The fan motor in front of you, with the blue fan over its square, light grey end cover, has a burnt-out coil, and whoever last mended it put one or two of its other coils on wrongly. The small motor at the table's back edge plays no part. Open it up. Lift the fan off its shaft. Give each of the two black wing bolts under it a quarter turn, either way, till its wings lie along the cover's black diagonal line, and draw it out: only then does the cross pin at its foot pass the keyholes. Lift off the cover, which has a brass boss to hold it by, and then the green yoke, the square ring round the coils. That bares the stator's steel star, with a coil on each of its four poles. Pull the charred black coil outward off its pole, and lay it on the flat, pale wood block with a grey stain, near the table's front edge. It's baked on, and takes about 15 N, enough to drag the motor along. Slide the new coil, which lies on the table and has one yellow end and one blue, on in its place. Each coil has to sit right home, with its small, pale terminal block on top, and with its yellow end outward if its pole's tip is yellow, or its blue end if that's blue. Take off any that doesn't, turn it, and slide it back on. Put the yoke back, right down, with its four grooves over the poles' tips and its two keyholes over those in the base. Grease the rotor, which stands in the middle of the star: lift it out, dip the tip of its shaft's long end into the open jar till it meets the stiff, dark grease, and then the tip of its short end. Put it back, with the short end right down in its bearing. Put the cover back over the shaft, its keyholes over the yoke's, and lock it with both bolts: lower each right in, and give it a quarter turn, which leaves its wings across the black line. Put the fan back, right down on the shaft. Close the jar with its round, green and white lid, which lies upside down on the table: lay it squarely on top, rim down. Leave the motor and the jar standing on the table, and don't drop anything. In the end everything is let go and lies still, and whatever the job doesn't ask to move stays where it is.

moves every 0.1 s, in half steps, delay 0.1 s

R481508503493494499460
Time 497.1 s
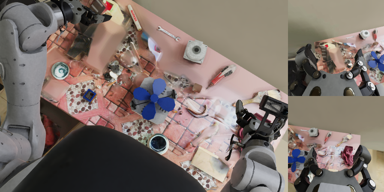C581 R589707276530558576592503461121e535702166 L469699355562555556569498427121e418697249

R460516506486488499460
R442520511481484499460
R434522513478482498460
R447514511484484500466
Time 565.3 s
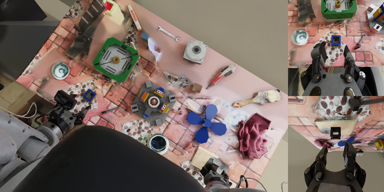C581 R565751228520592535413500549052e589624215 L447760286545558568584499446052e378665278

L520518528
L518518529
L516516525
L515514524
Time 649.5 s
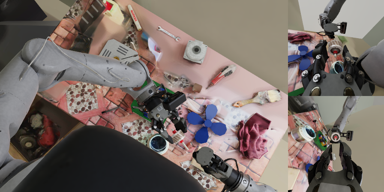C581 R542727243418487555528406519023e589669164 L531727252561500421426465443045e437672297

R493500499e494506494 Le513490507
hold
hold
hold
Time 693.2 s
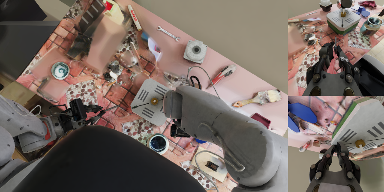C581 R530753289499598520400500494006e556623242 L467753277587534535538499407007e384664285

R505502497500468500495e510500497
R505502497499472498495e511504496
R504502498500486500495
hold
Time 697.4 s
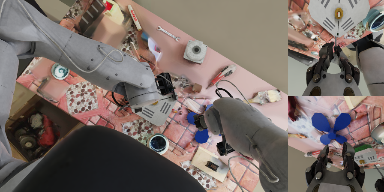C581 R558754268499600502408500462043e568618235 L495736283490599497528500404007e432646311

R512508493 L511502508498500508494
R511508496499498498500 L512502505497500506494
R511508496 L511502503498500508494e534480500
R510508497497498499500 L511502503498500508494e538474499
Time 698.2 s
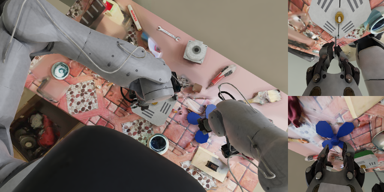C581 R561757266499600499408499460043e569621235 L498736284481598495528500404007e441642310

R502498504
R502498504
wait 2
R502514504
R504532503500504500500
R501538497
R499536498 Le513480502
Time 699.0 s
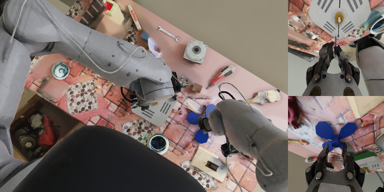C581 R562762266499600499408499462043e569624236 L498737284481598494528500404007e442641310

R500520500500500500460 Le513480502
R497508499500500500460 L498498505
R498500501500500500470
R498500501500500500472
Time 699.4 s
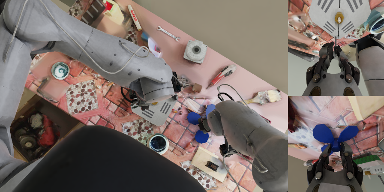C581 R562764266499600499408499462029e569627236 L498736284482598495528500404007e443639310

R498500501500500500472
R498500501500500500472
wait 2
L497506490499500503494
L492510482
R498486501 L490514482
R498476501 L493514488
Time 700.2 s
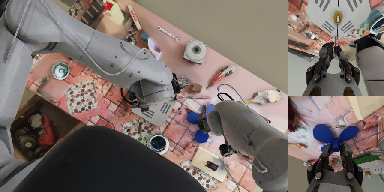C581 R562764266499600499408499462029e569627236 L497738282481598494528500404007e444640310

R501472502 L495514491499498503494
R500482504 L497508495e511492499
R501484502 L499508498e511490499
R501482502 L500506504
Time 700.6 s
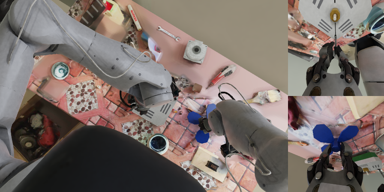C581 R562760266500600499408499461029e569623235 L497740281480598494528500404007e445640310

R501482502 L501508502
R499482503 L498508501
R499482503 L498508501
R502484504 L500508500
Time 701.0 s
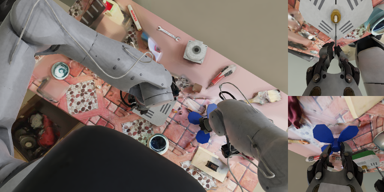C581 R562757266500600499408499462029e569621235 L497741281480598494528500404007e445640310

R501490502 L500506500
R500494500
hold
hold
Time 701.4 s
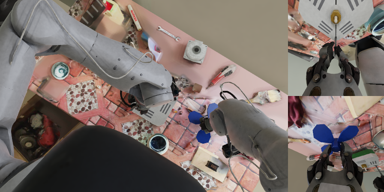C581 R562755266500600499408499462029e569620235 L497742281479598494529500404007e446641310

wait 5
L500506500
L500512500
L499514498
L499514498
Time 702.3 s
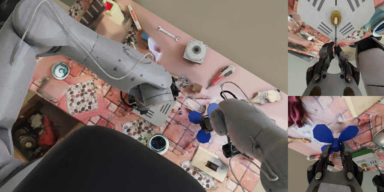C581 R562755266500600499408499462029e569619235 L497744281479598494529500404007e446642309

L500514500
L498514501
L498508501
hold
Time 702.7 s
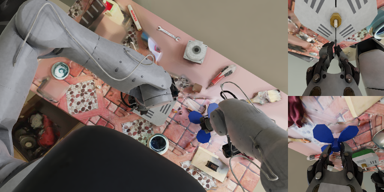C581 R562755266500600499408499462029e569619235 L497746281480598494529500404007e446643309

hold
hold
L500508500
L500518500
L499522498
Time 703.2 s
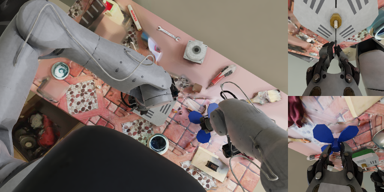C581 R562755266500600499408499462029e569619235 L497748281480598494529500404007e447644308

L499518498
L499516498
L500510500
L500510500
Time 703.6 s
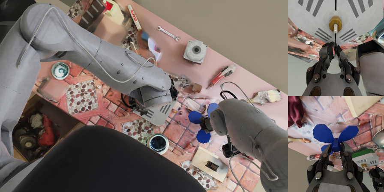C581 R562755266500600499408499462029e569619235 L497751281479598494529500404007e447646308

L500512500
L499516498
L499510498
hold
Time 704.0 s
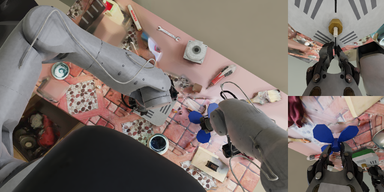C581 R562755266500600499408499462029e569619235 L497753281479598494529500404007e448647307

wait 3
L499502498500512500494
L499502498500524500494
L501502497500532500494
L500502496500536500494
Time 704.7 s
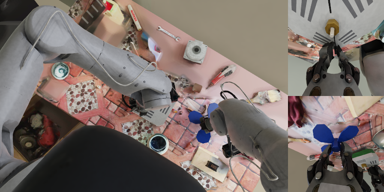C581 R562755266500600499408499462029e569619235 L497753281479598496514499401007e450646307

L498502496502538499494
L498502496502538499494
L498502496500536500494
L498502496500536500494
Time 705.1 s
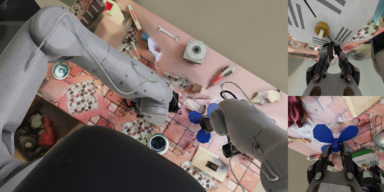C581 R562755266500600499408499462029e569619235 L497753280479598502487499401007e453644306

L498502496500538500494
L498502496500538500494
L498502496502536499494e504500498
L498502496502536499494e502500499
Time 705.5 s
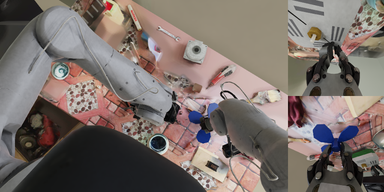C581 R562755266500600499408499462029e569619235 L497753279480598508460500408007e456642306

L498502496500536500494
L496502497500536500494
L496502497500536500494
L496502497500536500494
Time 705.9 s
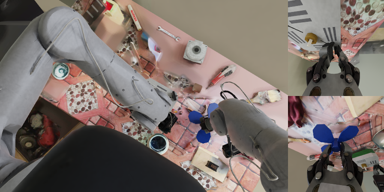C581 R562755266500600499408499462029e569619235 L496753279483598513437500422007e458640305

L496502497500536500494
L496502497500538500494
L496502497500538500494e498496501
L497502499499536498494e495498503
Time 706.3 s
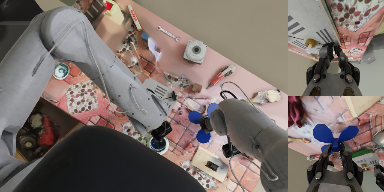C581 R562755266500600499408499462029e569619235 L496753278487598518418499443007e459638305

L496502497499534498494
L497502499500536500494
L496502500500532500494
L496502500502528499494
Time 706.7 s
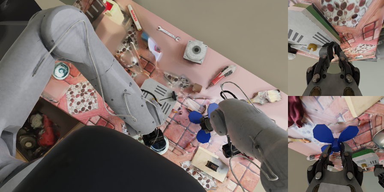C581 R562755266500600499408499462029e569619235 L495753278492598520406499465007e460637305

L497502499502516499494
hold
hold
hold
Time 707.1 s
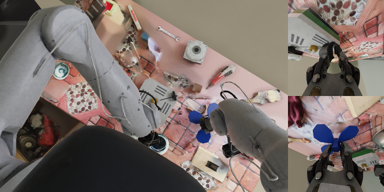C581 R562755266500600499408499462029e569619235 L495753278494598521404500472007e460636305

L498502501500500500514
L498502501500500500514
L498502501500500500511
hold
hold
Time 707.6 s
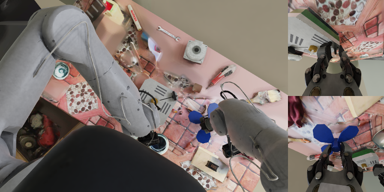C581 R562755266500600499408499462029e569619235 L495753278494598521404500472019e460635305

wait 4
L496472502
L493446504
L472452520496498497500
L450474534494496497500
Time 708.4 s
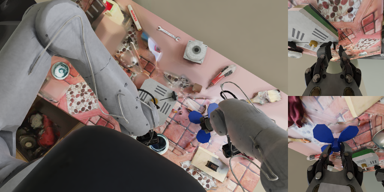C581 R562755266500600499408499462029e569619235 L493746279495598520404501471019e455631307

L436486542496494500500
L439488538496496500500e419486524
L439488538495496498500e413488520
L436490537495494498500
